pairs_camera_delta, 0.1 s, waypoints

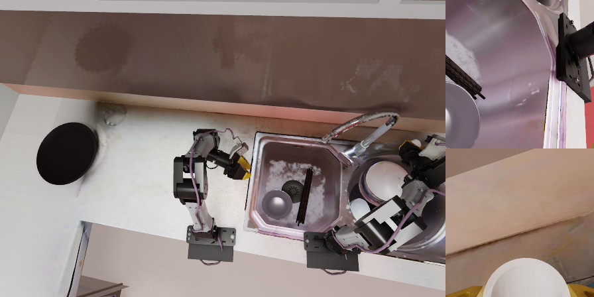R 681 -10 998, 26 -64 73, 94 34 -3, 36. L 97 86 1086, 91 41 11, -6 38 -92, 65. Camera 1373, -16 -30 -94

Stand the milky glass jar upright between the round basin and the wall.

R: position x=+19 y=-46 z=+29 rotation rx=-0.2 ry=+6.2 rz=-4.1 grip=-6 | L: position x=+0 y=+0 z=-1 rotation rx=+0.1 ry=+0.1 rz=-0.3 grip=+1
